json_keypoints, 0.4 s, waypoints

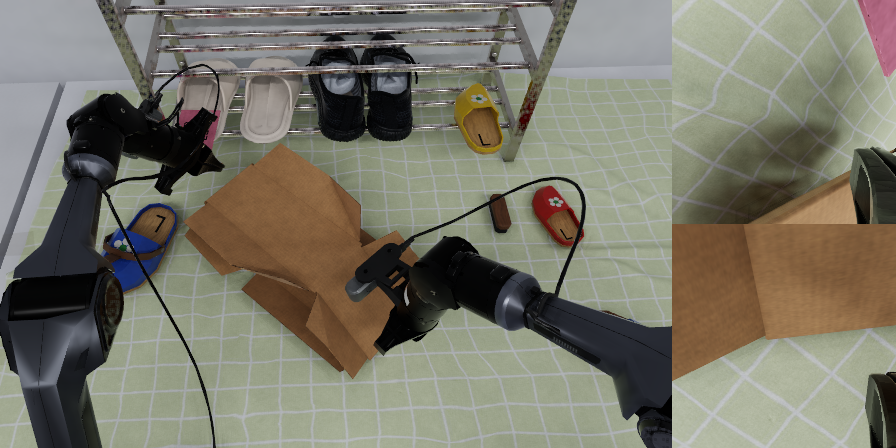R 282 -61 64, 8 6 -100, 66 -75 1, 0. L 554 235 119, 35 -44 -83, 60 -57 56, 0. Camera 6 50 777, 54 -2 -84, -3 -100 0
{"right": {"points": [272.6, -67.6, 183.6, 275.4, -53.3, 64.1, 288.6, -68.3, 64.2]}, "left": {"points": [511.3, 287.1, 218.5, 559.9, 229.0, 124.9, 547.9, 240.4, 113.7]}}

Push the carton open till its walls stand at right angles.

{"right": {"points": [276.1, -60.1, 136.9, 279.0, -45.5, 17.5, 292.2, -60.6, 17.6]}, "left": {"points": [521.3, 267.6, 170.3, 560.7, 210.0, 72.2, 547.8, 222.0, 62.0]}}
